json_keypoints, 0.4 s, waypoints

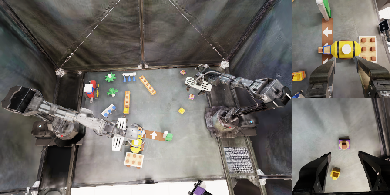R 184 -311 70, 0 0 -100, -41 -91 0, 58. L -106 82 172, -11 -49 -87, -98 19 1, 39. Camera -276 10 1033, 42 -2 -91, -5 -100 0
{"right": {"points": [184.6, -311.7, 189.8, 200.3, -275.7, 69.9, 168.6, -346.8, 69.6]}, "left": {"points": [-92.8, 140.5, 275.7, -134.8, 87.9, 172.0, -77.1, 76.5, 171.2]}}

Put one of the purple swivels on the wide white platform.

{"right": {"points": [184.2, -311.6, 189.6, 199.7, -275.7, 69.7, 168.2, -346.6, 69.5]}, "left": {"points": [-94.9, 140.9, 279.6, -138.2, 87.8, 176.7, -79.5, 75.6, 175.7]}}
